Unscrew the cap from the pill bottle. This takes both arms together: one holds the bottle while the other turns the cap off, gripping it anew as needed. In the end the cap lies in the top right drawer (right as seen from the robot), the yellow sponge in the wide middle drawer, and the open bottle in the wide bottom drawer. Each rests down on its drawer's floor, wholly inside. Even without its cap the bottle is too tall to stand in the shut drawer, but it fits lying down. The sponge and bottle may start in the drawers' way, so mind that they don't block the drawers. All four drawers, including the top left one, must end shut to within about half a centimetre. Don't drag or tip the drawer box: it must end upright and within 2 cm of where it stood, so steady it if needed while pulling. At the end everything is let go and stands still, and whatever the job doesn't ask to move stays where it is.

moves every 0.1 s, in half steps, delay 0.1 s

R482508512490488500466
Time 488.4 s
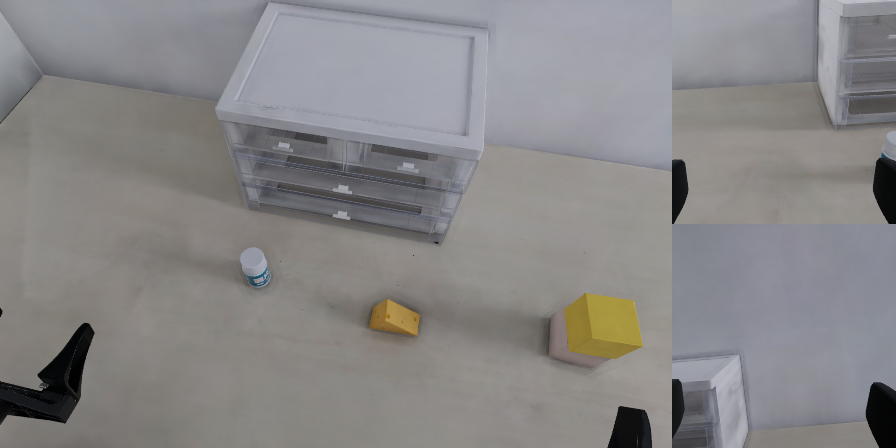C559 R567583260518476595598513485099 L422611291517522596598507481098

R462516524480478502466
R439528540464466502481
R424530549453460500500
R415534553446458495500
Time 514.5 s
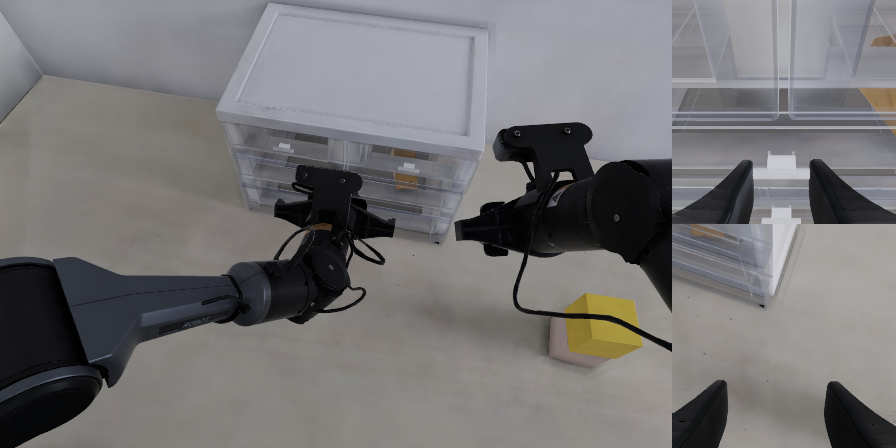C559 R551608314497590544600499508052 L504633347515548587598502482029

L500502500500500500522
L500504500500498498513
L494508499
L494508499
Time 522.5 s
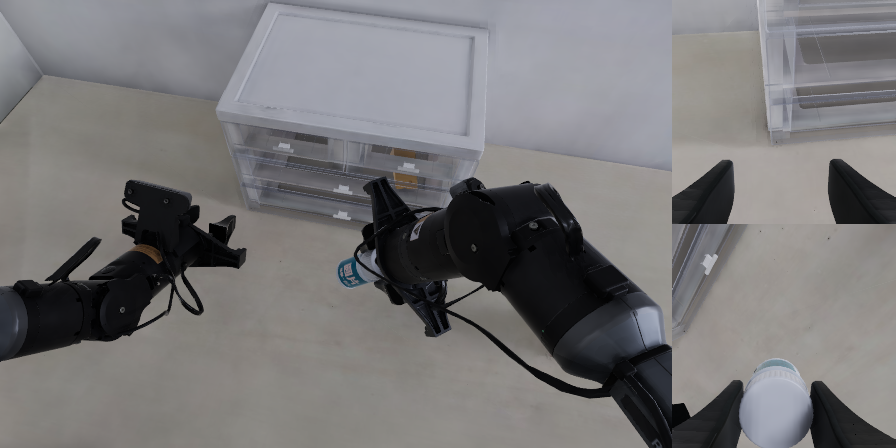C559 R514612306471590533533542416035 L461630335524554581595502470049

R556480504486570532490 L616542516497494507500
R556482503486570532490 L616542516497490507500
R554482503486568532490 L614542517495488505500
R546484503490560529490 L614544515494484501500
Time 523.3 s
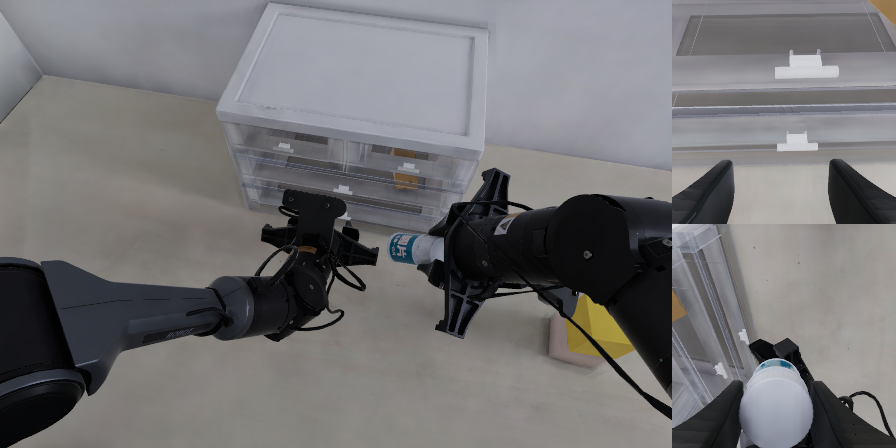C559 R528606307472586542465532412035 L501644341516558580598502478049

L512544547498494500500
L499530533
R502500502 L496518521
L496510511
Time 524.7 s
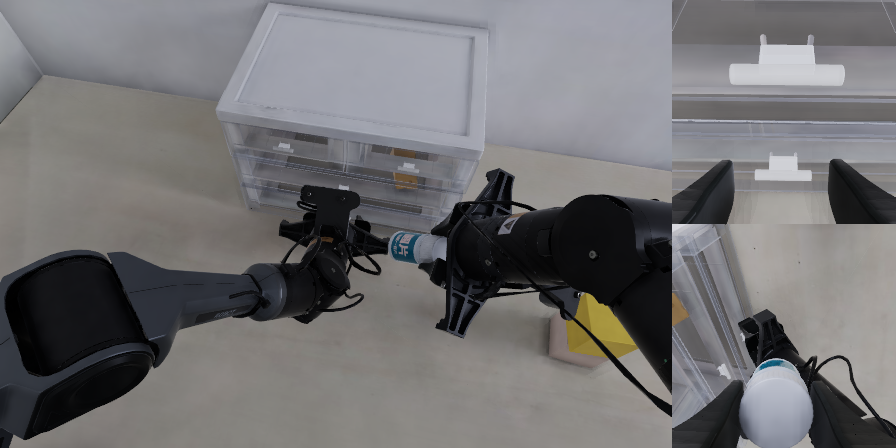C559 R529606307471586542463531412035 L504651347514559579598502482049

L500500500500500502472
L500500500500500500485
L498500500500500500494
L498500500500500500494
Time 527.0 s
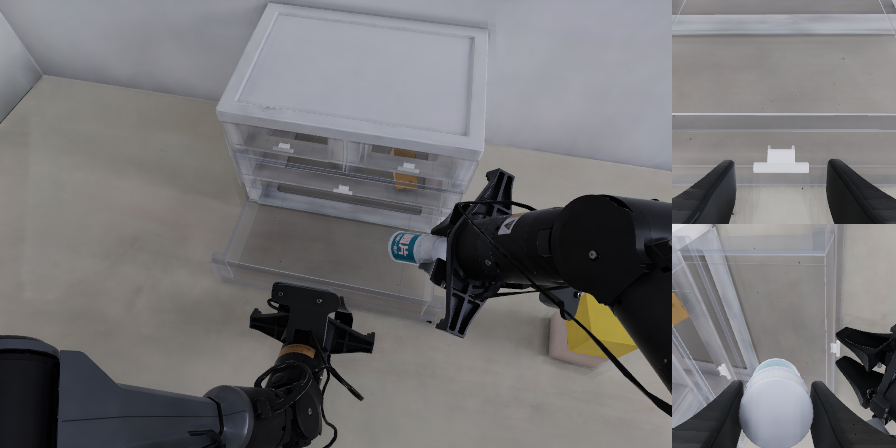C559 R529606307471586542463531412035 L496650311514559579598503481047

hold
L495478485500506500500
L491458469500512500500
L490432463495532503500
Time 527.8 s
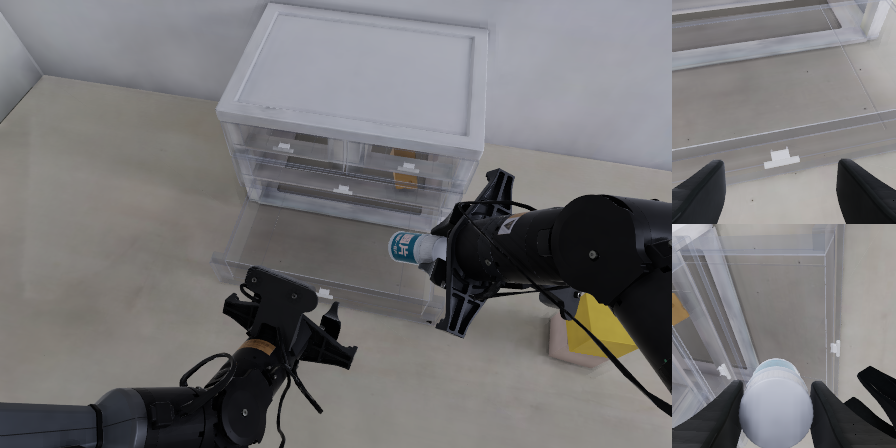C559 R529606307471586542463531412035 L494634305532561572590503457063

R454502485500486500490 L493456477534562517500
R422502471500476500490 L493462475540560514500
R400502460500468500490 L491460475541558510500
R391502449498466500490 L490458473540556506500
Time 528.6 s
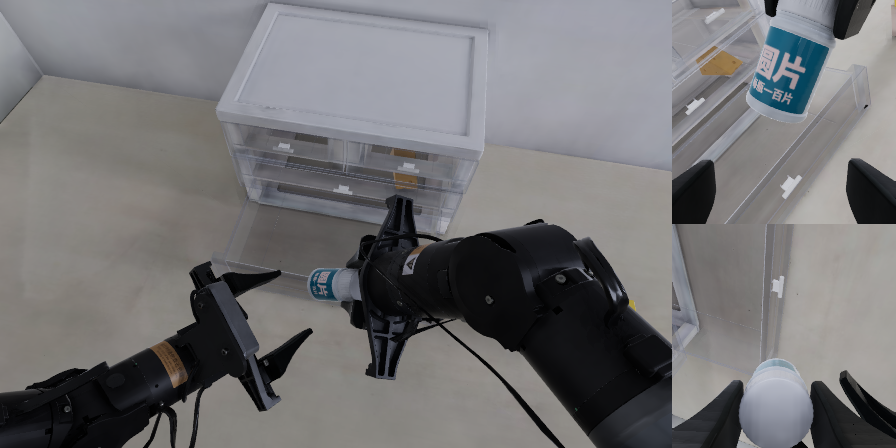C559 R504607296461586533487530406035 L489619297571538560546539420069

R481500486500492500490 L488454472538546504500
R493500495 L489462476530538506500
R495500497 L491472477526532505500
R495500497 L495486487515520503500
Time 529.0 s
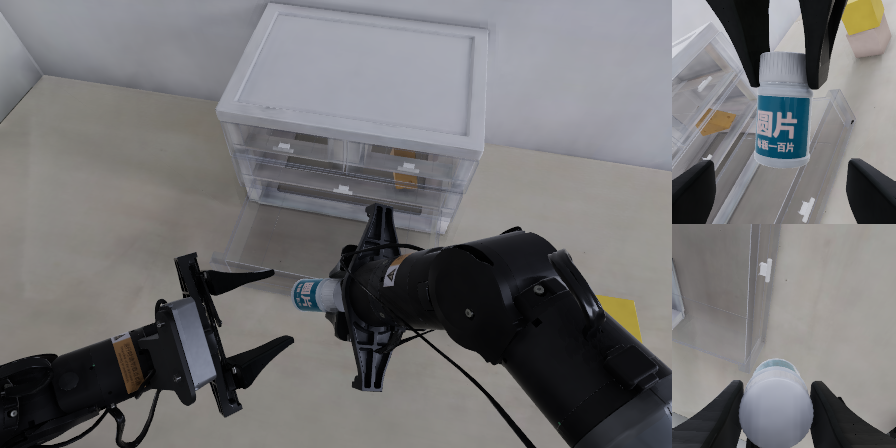C559 R501607294459586531490530405035 L487611293583529547526555421069

R495500497 L499494494507510503500
R495500497 L500500498
hold
L497502505
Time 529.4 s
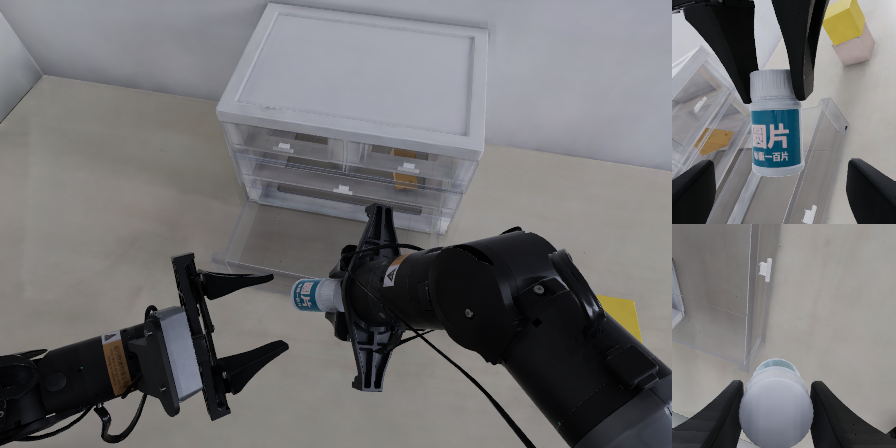C559 R501607294459586531491530405035 L487609291586527543520559422069

L497502505
L499502504
hold
hold
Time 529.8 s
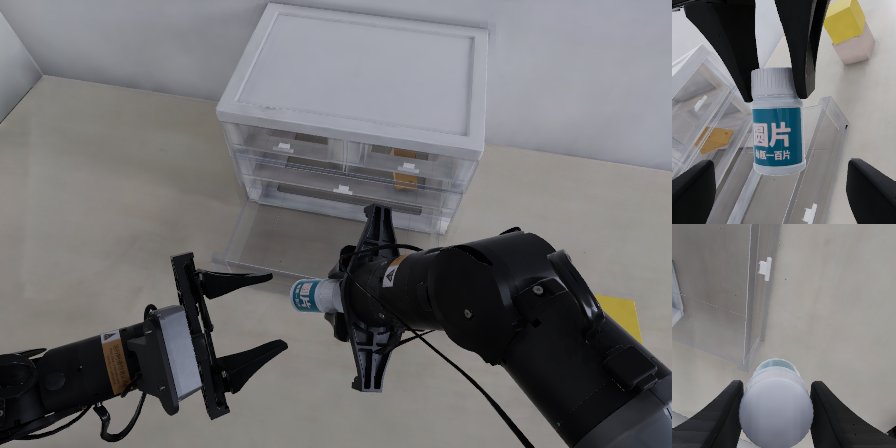C559 R501607293459586531491530405035 L487609292586527543520559422069

L517506511500500500491
L533510520500500500491
L551514530500498500495
L562514534
L560512532
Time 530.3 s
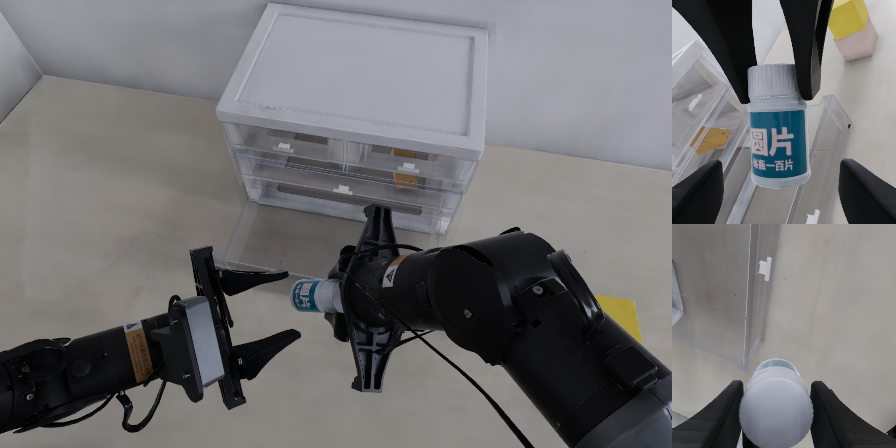C559 R501607293459586531491530405035 L492612295585529543520559422061

L550510526
L532506516
L518502506
L509500502
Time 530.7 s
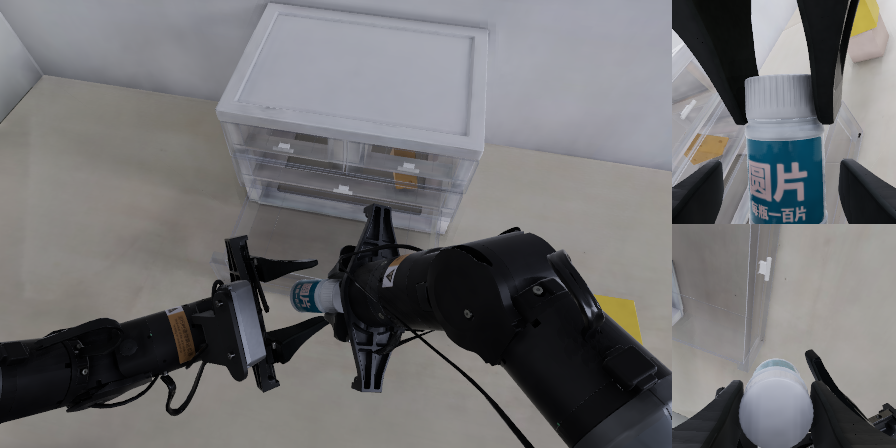C559 R501607293459586531491530405035 L498614299585529544520559422061

L508498500
L508498500
L506498501
L504500499
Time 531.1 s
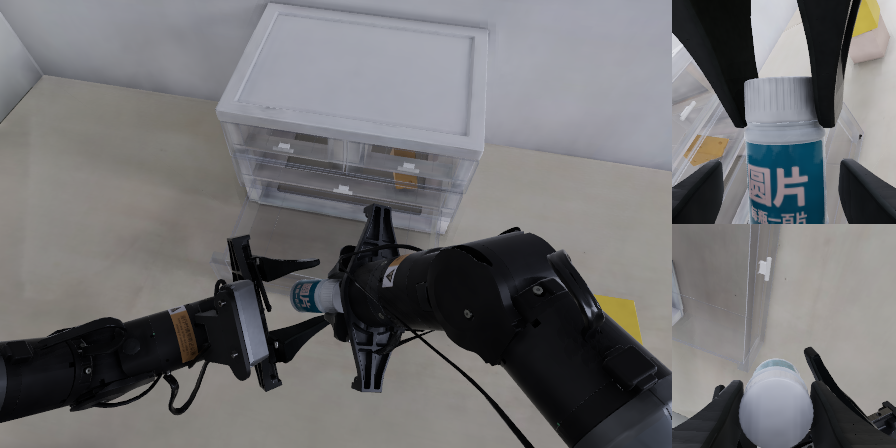C559 R501607293459586531491530405035 L499614299585529544520559422061

hold
hold
hold
hold
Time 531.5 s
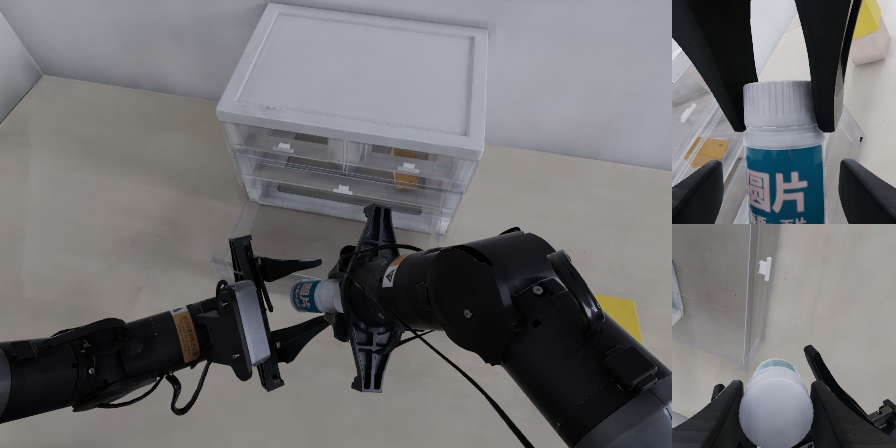C559 R501607293459586531491530405035 L499614299585528544521559422061

L500500500500500500460
L500500500500500500460
L500500500500500500460
L500500502500500500464
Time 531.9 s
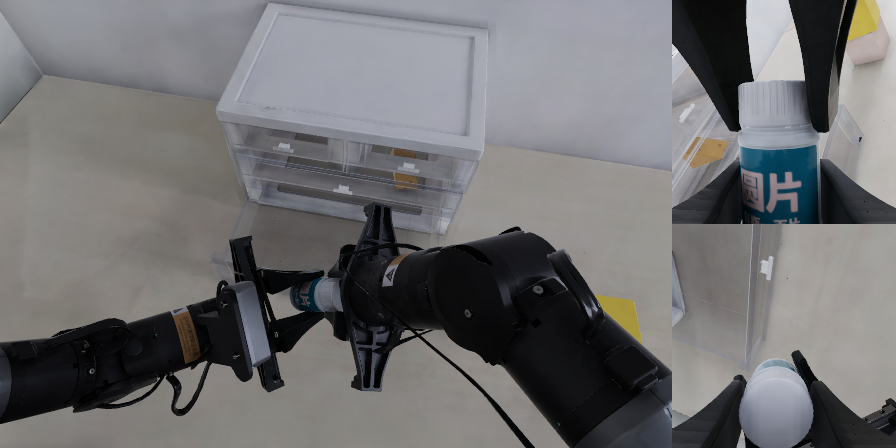C559 R501607294459586532491531405035 L499614299585528544520559422036

L500500500500500500464
L500500500500500500464
R502502498498500500521
R502500498498500500521
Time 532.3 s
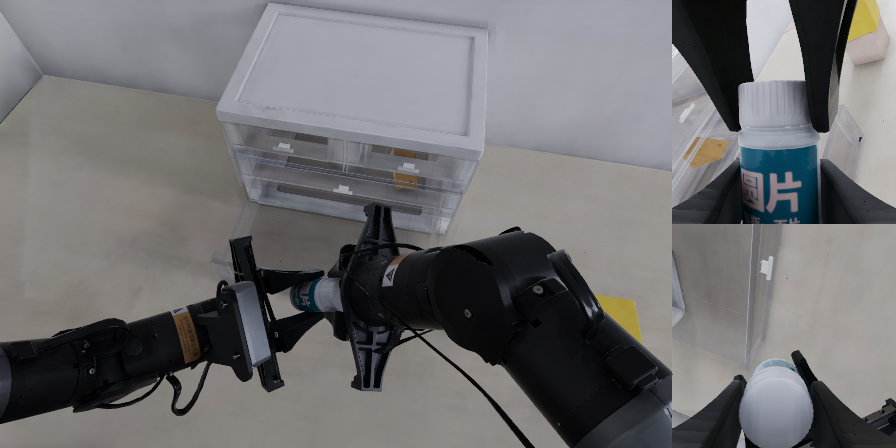C559 R501607294459586532491531405036 L499614299585528544520559422036

R502500498500500500516
hold
hold
hold
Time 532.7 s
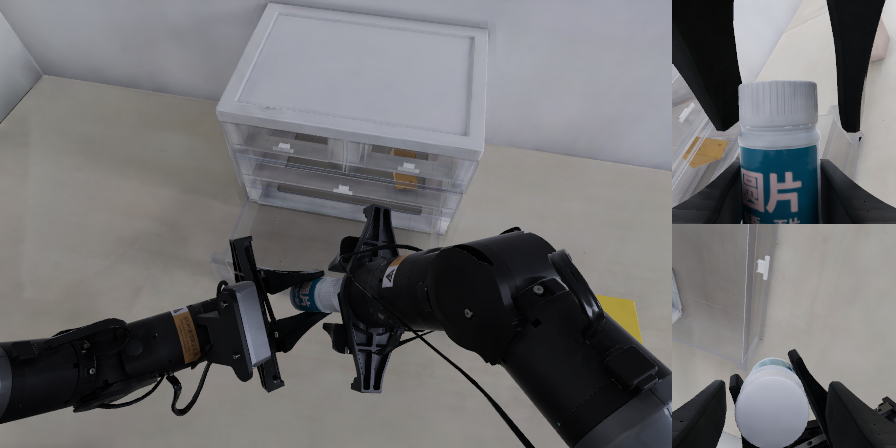C559 R501607293459586531491530405054 L499614299585528544520559422036

hold
R500500502499502513500
R498498502496502528500
R498496502493502546500
R497490503494502559500
R495486503496502556500
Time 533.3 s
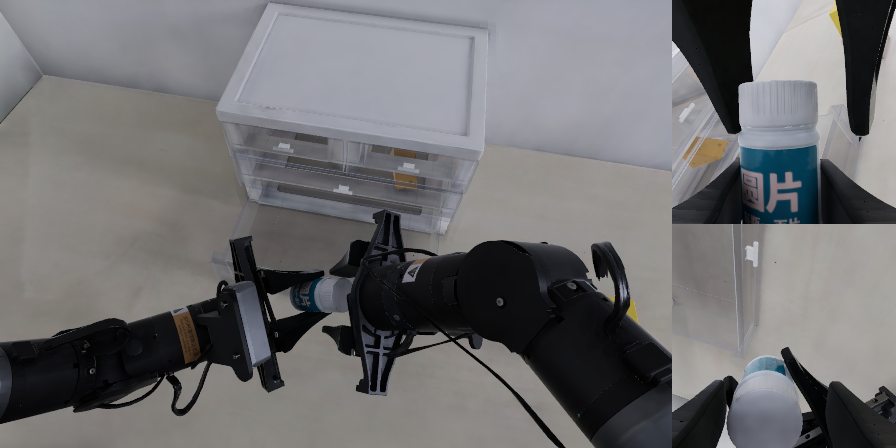C559 R501608292446580527487524404054 L499614299585528544520559422036

R495484505498502547500
R497486503498502531500
R498492500499500516500
R500498498497500507500
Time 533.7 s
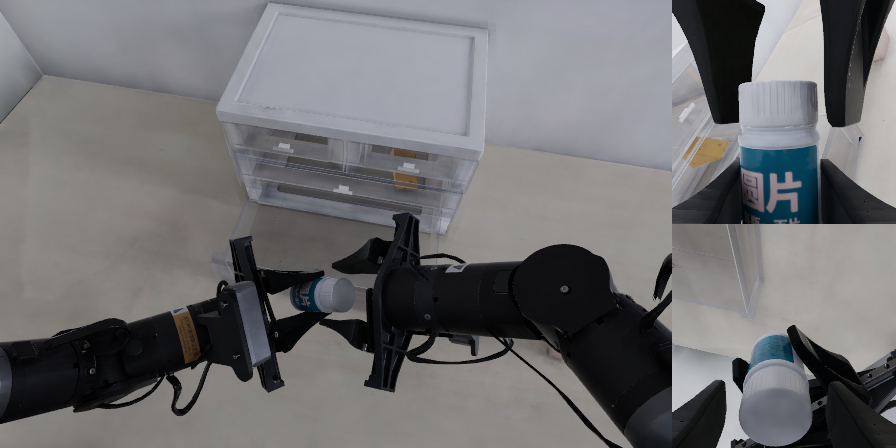C559 R500606293429564528479519404054 L499614299585528544520559422036

hold
hold
hold
hold
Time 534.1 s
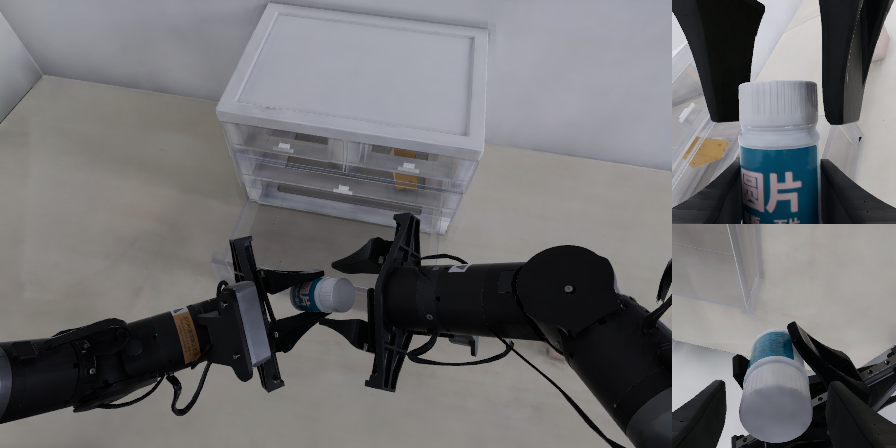C559 R500606293428564528479519404054 L499614299585528544520559422036

hold
hold
hold
R502500500
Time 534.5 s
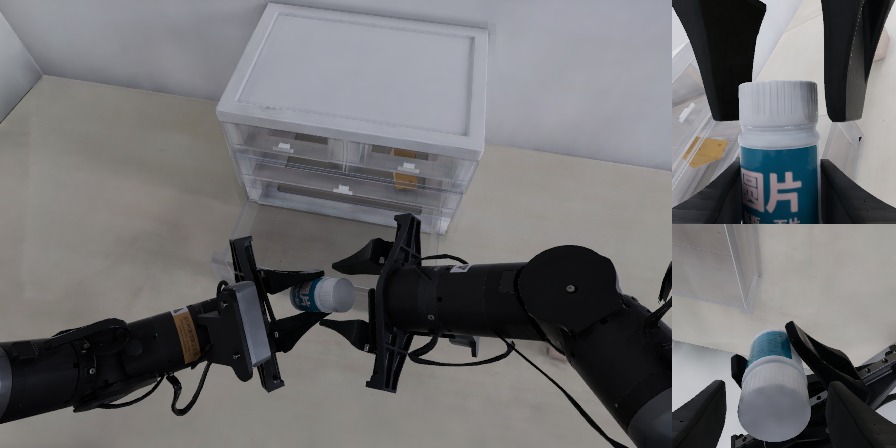C559 R501606293428564527479518404054 L499614299585528544520559422036

R504500499
R504500499500500500460
R502500498500500500460
R500498498500500500461
R500498498500500500467
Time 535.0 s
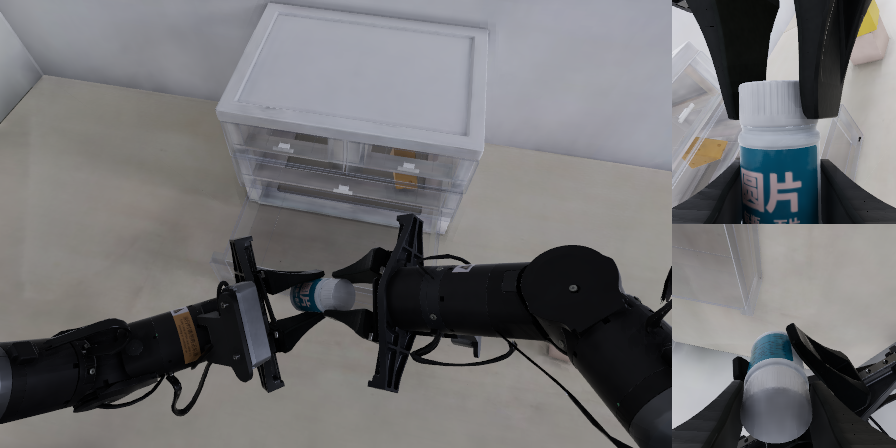C559 R501606293428564527479518404034 L499614299585528543520559422036

R500498498500500500467
R500498498500500500467
R500498498519484492490
R500498498536470486490
R500498498561448477490
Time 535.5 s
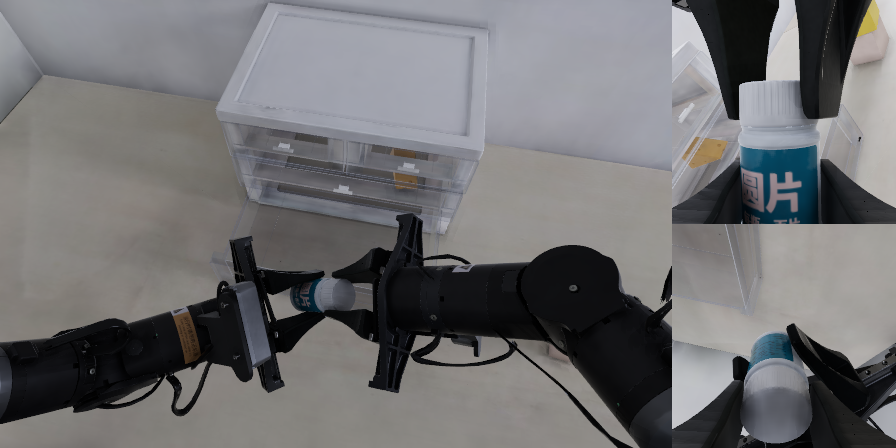C559 R501606293428564527482521404034 L499614299586528543520559422036

R500498498577432469490
R500498498587424465490
R498498498589422465490
R498500498591422464490
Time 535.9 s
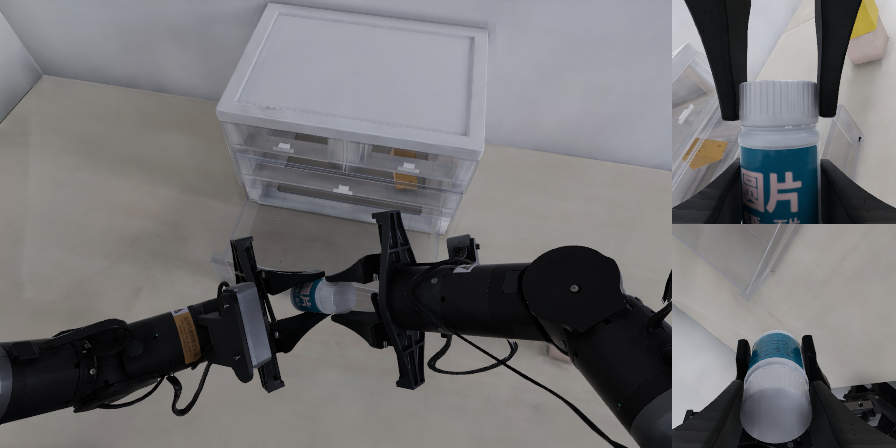C559 R501606293428564527520557420034 L499614299586528543520560422036

R498500498591422464490
R502498498589422465490
R503496495589424465490
R505494495587424465490
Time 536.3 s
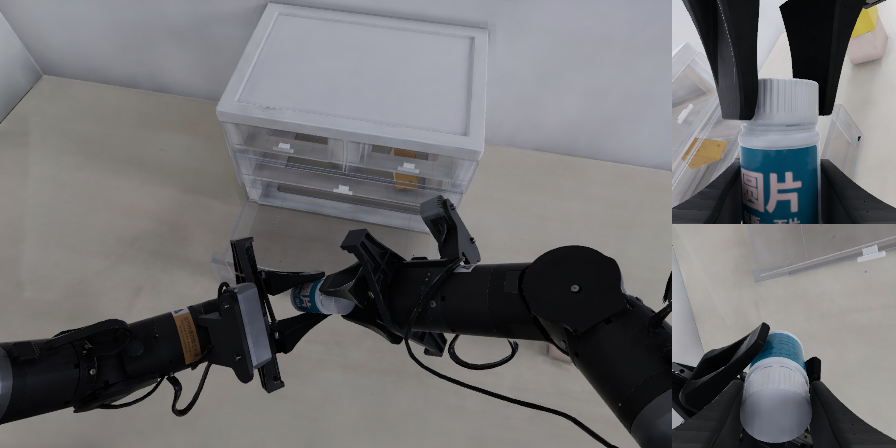C559 R501606292428564527557577471034 L499614299586529543520560422036

R505494495589424465490
R505492495592420462490
R507494494598414461490
R507494494600412459490 L500496502
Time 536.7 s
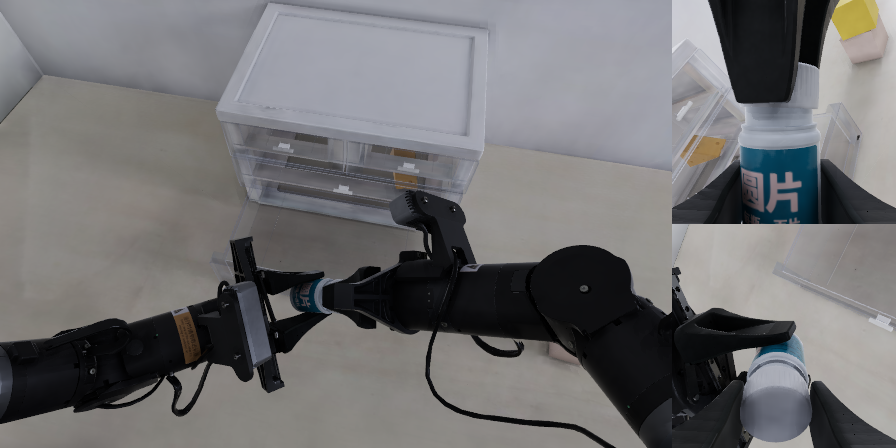C559 R503606292428563528568560542034 L499614299585529543520559421036

R507494494602410458490
R513488493600414459490
R519484492598416459490
R521484492568442471490
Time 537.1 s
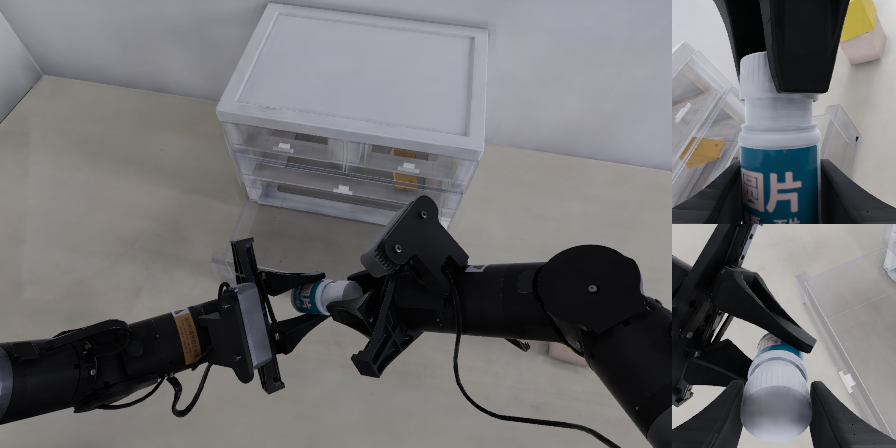C559 R504605291428563527548518586034 L500614298586529543520559421036

R519484494537468484490
R519478494515488493490
R523474495507496496490
R518478498507498496490 L500504498
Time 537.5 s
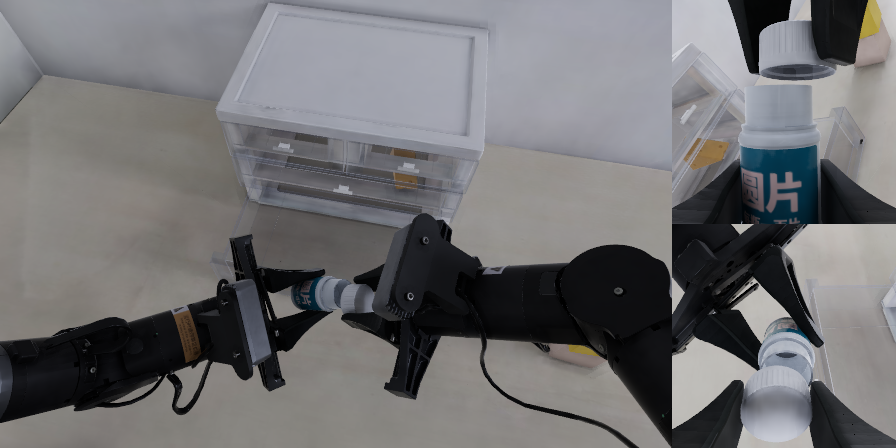C559 R508603290428564525530496595034 L500613299586528544521559422036

R511482502508498498490 L500504498
R505486505506498499490 L500504498
R503488505506498499490 L500504498
R503488505506500499490 L500504498
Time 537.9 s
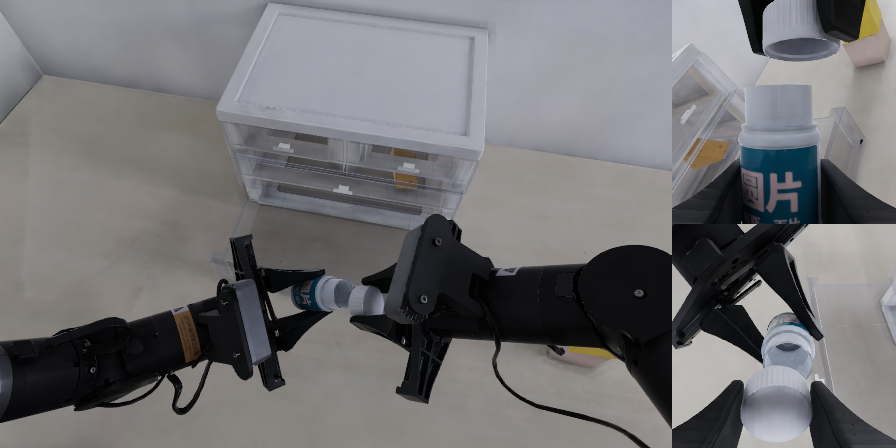C559 R509603289428564525530496595034 L500613299586528544521559422036

R504488507506500499490
R503490505505500497490
R501492506
R500496502
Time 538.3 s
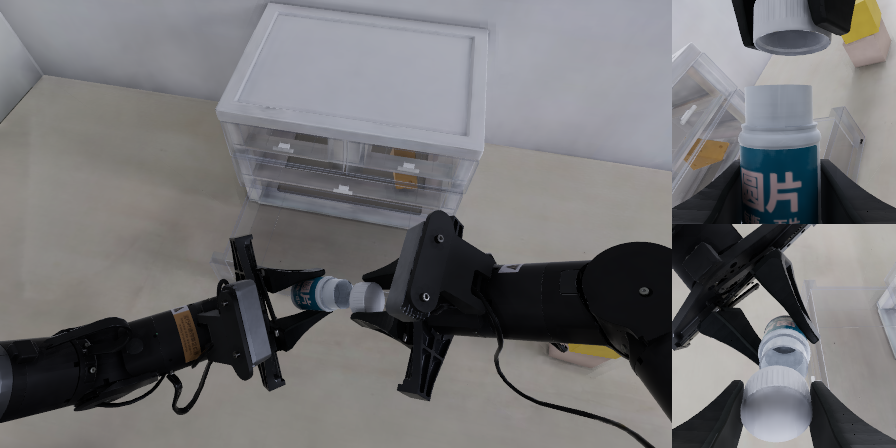C559 R509601290428564526530494595034 L500613299586528544521559422036

hold
hold
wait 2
R520488500498504500490
R540474498498506498490
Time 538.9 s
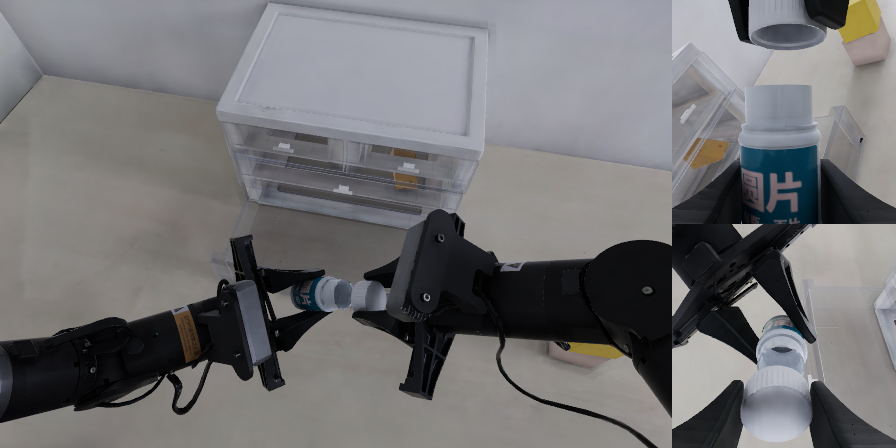C559 R509601290428565527530493595034 L500614299586528544520559422036

R571474518491526494490 L492506512489492504490
R591480536483542489490 L487510525477482509490
R605488551479556488490 L479514543464470512490
R612492558477560488490 L475512556453460512490
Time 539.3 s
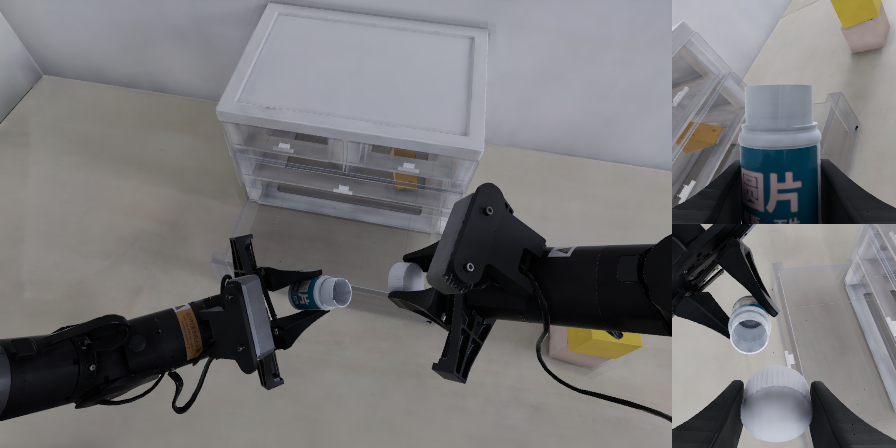C559 R523596295438569537547496588034 L498617302581537546522553418036

R613492562479562488490 L470512562450452513490
R613496562478564490490 L468514562448448513490
R616500563480566492490 L468514560447446511490
R618500565482568494490 L469514556449444509490
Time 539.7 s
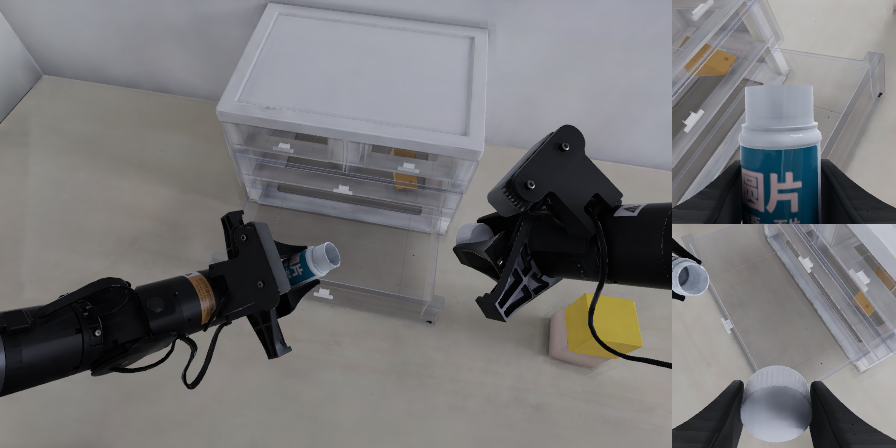C559 R538593303455576546571500570034 L493619311565555552539535415036

R616498565487566495490 L470520553449444509490
R616498565489566496490 L470524551449442511490
R597498555491556498490 L470526551451442512490
R581500546493546497490 L470524549453442512490
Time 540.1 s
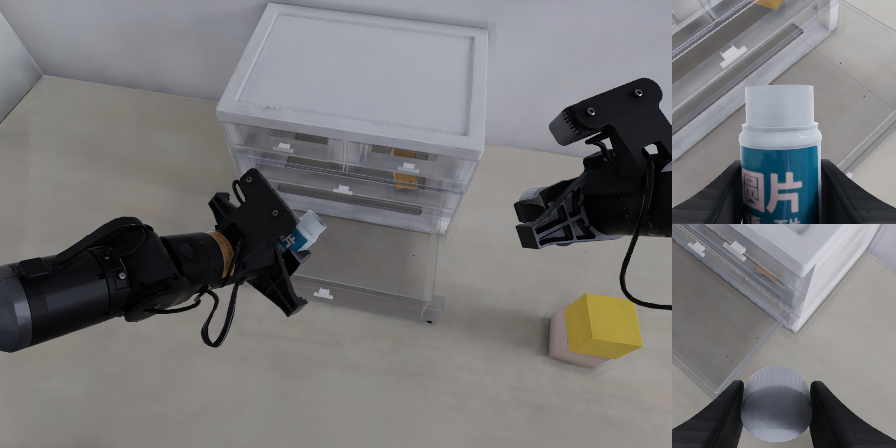C559 R556592313476581553591501541034 L489622320544573552563516424036

R551504528498528498490 L469524547455442511490
R528506515498516500490 L471522545455440510490
R514508507498506500490 L471530545455438510490
R509506506 L471538545457438511490
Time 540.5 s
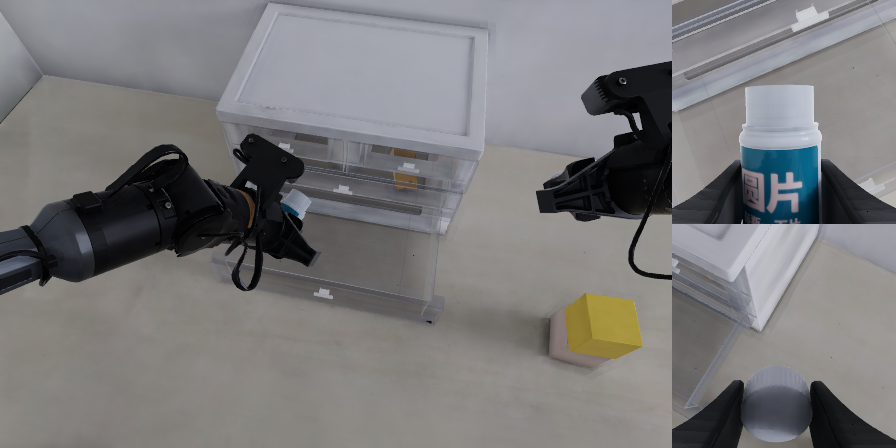C559 R563591317484582555597501526034 L483626329520588542586505449036

R509508506 L480568539467452509490
R509508504 L486594532477466505490
R507506503 L494606522488482502490
R505504503 L502604518496490499490
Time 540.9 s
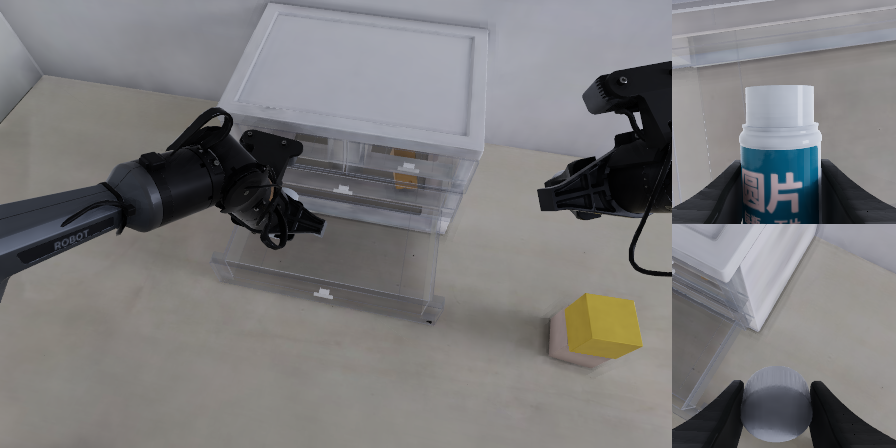C559 R563592318485583554597501526034 L480638334508595532595503468036

L505582513
L502566510
L499538506
L499516504
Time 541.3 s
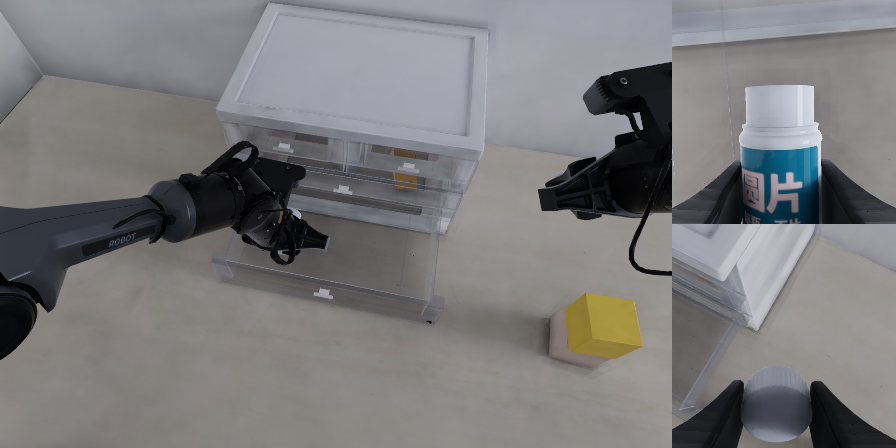C559 R564592318485583554597501525034 L480651335508595530596502471036

L499504504
L498502502
L498502502
L498502502
hold
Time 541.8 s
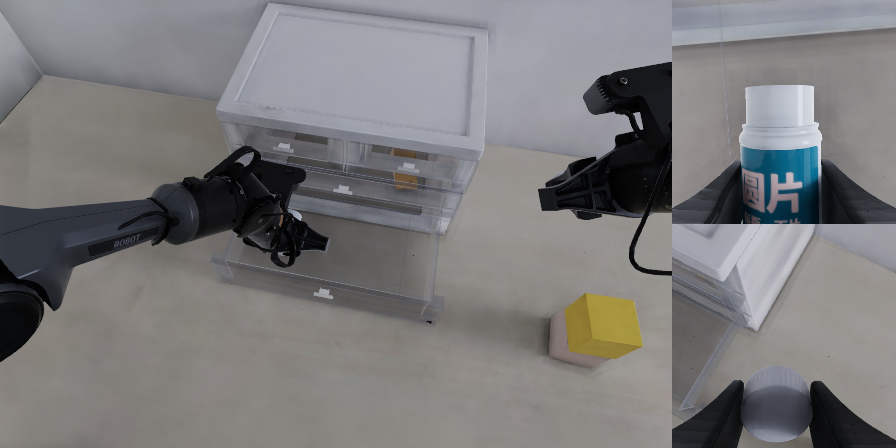C559 R564592318485583554597501525034 L481652336508595531596502471036

hold
hold
L498502500498500500517
L498502500498500500517
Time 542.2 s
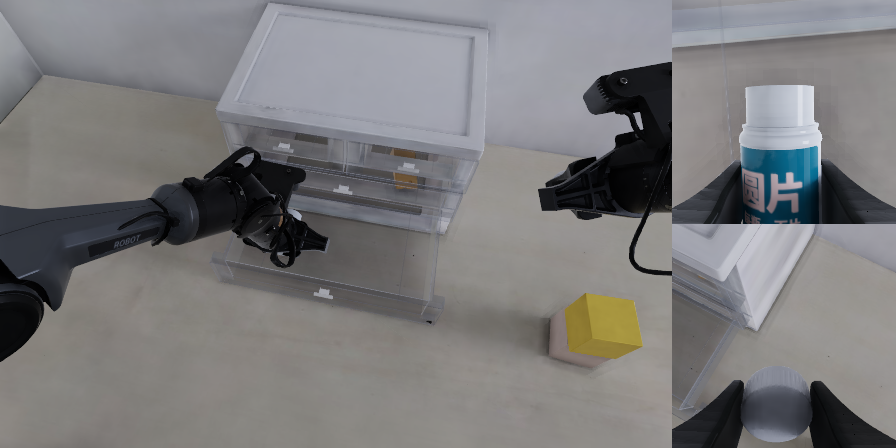C559 R564592318485583554597501525034 L480652336508595531596502471037

L500500500500500500514
hold
hold
hold
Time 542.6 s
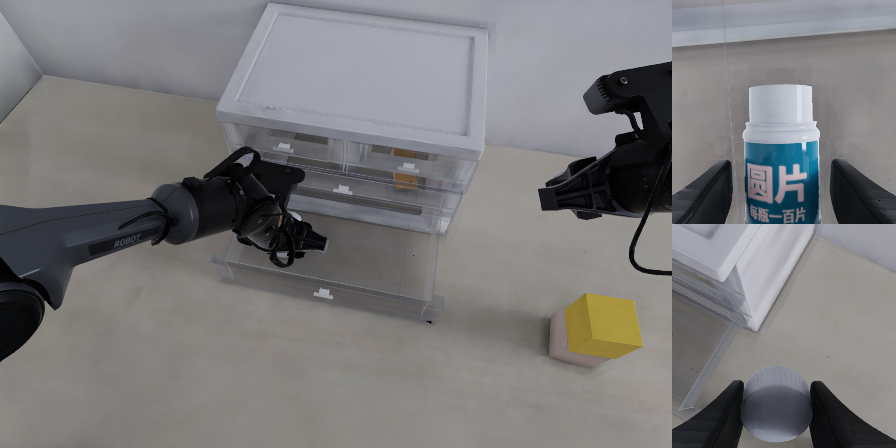C559 R564592318485583554597501525034 L480653336507595531596502471051

hold
L499472496
L499446494
L498406488
L499372488
L504388471501506475460
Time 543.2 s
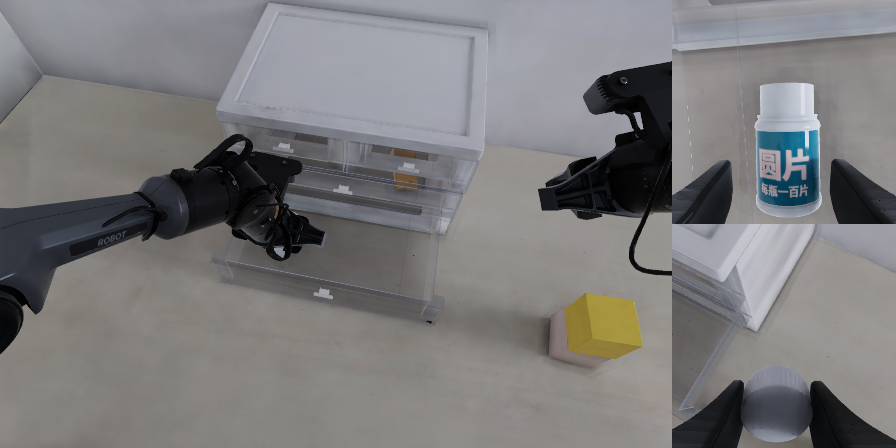C559 R564592318485583554597501525034 L479645335506595531596503472051

L507416454502512453460
L506456441512512440463
L504480442521506436482
L506488441539498451500
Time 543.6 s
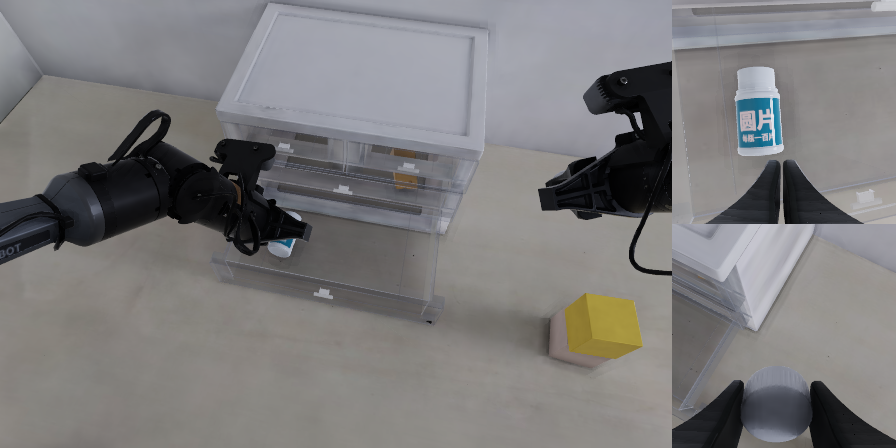C559 R564592318485583554597501525034 L480633326534588533591477466000

L504486444552492466500
L511480455551492481500
L504480471540494498500
L500482469541492510500
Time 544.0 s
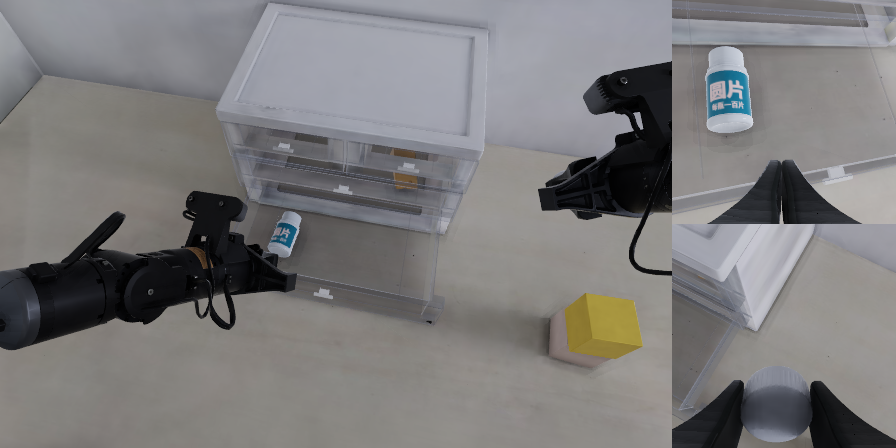C559 R564592318485583554597501525034 L481633318544574551588473462000

L492500463543490528500
L484520454546490541500
L485554468531492532500
L489586486516494519500
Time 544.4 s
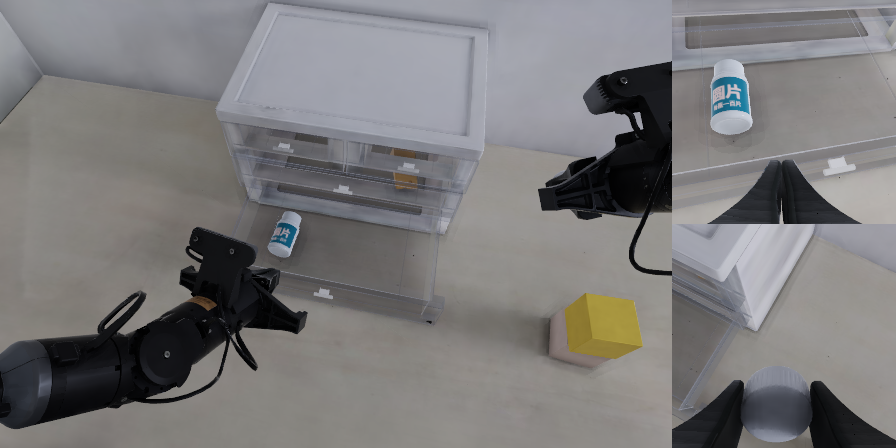C559 R564592318485583554597501525034 L481634312534565568591495460000

L497588517505496505500
L509574541
L517540570
L524512593
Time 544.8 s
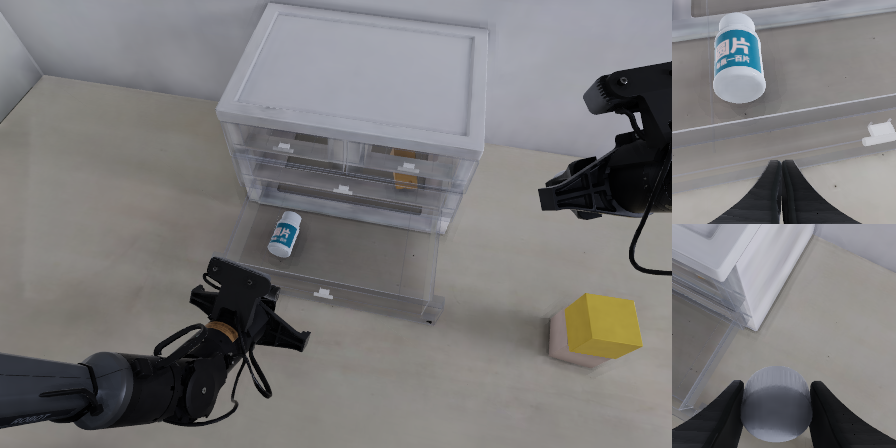C559 R564592318485583554597501525034 L479648314528565571592503462000

L526496605
L527496607
L526496605
L526498605
